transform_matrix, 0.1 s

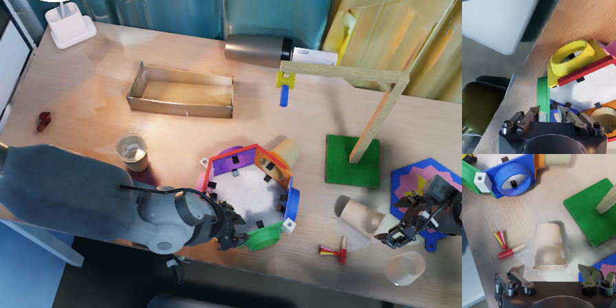R 462 -297 93, 15 30 -94, 90 -43 0, 89. L 375 4 137, 22 -41 -88, 87 49 0, 31. Camera 120 -13 1089, 40 7 -91, 18 -98 0
right matrix: 0.405 0.903 0.146 0.462 0.851 -0.430 0.301 -0.297 0.334 0.002 -0.942 0.093; gripper: 0.089
left matrix: -0.432 0.874 0.224 0.375 0.771 0.487 -0.411 0.004 -0.468 -0.005 -0.884 0.137; gripper: 0.031

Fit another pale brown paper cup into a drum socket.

right matrix: 0.400 0.904 0.150 0.464 0.851 -0.427 0.305 -0.295 0.340 0.005 -0.940 0.094
left matrix: -0.432 0.874 0.222 0.375 0.771 0.486 -0.411 0.004 -0.467 -0.006 -0.884 0.137; gripper: 0.030
